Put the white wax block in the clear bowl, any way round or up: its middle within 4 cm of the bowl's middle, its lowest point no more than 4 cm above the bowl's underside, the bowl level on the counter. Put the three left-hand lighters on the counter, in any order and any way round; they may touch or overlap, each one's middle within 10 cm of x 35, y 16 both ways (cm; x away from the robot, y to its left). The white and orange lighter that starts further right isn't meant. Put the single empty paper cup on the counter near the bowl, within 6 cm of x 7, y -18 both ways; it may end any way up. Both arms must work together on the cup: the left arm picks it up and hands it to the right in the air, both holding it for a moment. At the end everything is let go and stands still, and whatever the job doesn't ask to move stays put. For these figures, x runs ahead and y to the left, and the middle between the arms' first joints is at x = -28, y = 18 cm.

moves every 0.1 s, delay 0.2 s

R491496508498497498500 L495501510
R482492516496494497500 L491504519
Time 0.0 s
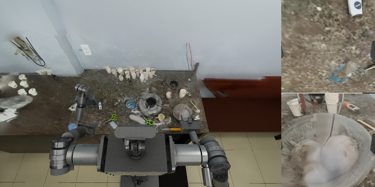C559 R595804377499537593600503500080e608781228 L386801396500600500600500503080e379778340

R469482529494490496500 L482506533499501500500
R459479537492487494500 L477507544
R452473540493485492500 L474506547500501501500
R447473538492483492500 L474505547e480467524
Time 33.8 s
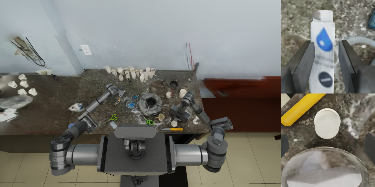C559 R572802366500600499421500561068e632769338 L459807438524591534581501441021e390764356

L545510520500525500490
L532519515500515500490
L522527510500504500490
L513530503
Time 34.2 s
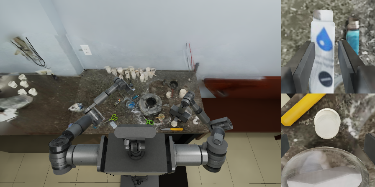C559 R572802366500600499421500561068e632769338 L478811447534590525558501419021e403753363

L506530500e508498500
L503523499e502497502
L499518500
L499511500
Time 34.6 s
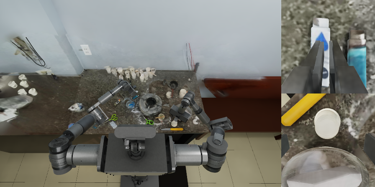C559 R572802366500600499421500561068e632769338 L483824447535590524557500418000e408751364

L500508499
L500504499
hold
hold
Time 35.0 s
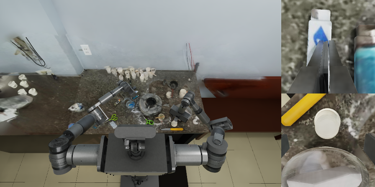C559 R572802366500600499421500561068e632769338 L482826448535590525557501418000e409751364

hold
L500493501500500500536
L500485502500500500536
L500484502500500500522
L501485502
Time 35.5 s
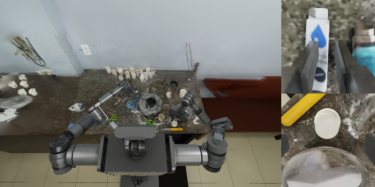C559 R572802366500600499421500561068e632769338 L482825448534591524557500418036e409751364

L500492502
L500497501
hold
hold
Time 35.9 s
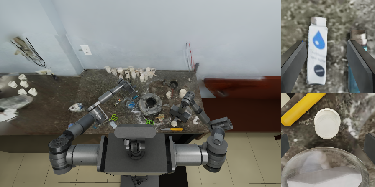C559 R572802366500600499421500561068e632769338 L482821448534591524557500418036e408749365

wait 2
L499507503500502500500
L498514505500503500500
L498513503
L500511501
L500509500
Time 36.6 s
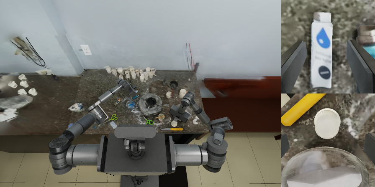C559 R572802366500600499421500561068e632769338 L481825449535591524555500417036e409749365

L500507499
L500504500
L500501500e498496502
hold
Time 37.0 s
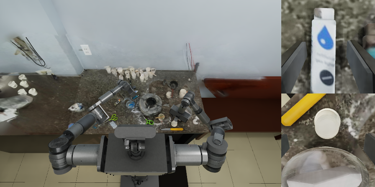C559 R572802366500600499421500561068e632769338 L481828450535591524555501417036e410749365

hold
hold
hold
L500500500500500500464
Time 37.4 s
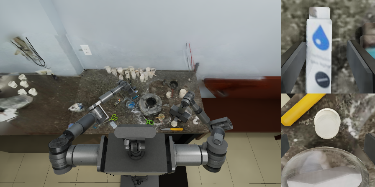C559 R572802366500600499421500561068e632769338 L482828449535591523555500416036e410748366

L500500500500500500464
L500500500500500500479
L500500500500500500479
L500500500500500500479
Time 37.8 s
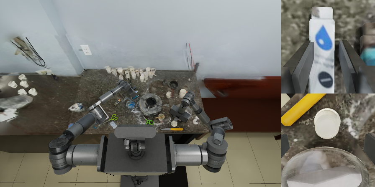C559 R572802366500600499421500561068e632769338 L482828449535591523555500416022e410748366

L500492500
L500483500
L500479501
L500480501
L500489501
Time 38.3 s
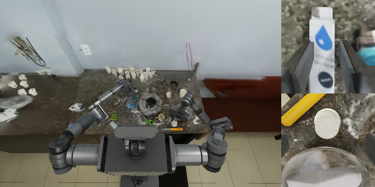C559 R572802366500600499421500561068e632769338 L481822449535591523555500417022e409747366

L500497501
hold
hold
L501508498500499500490
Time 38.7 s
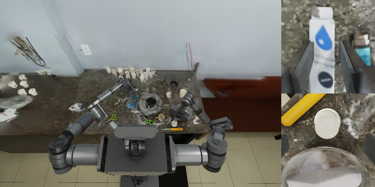C559 R572802366500600499421500561068e632769338 L482819449535591524555500416022e408747366

L502517496500498500490
L502518495
L501516496
L501511498
L501508499
